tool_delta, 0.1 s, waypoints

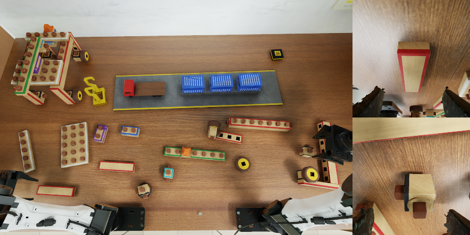R 469 713 163, -26 96 6, -25 -1 -97, 66. L -486 726 30, 51 86 -2, 5 -1 100, 54. Camera 785, -1 93 36, 100 1 0

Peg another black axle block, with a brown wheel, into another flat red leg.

R502507517501501498499 L504500513500500501499
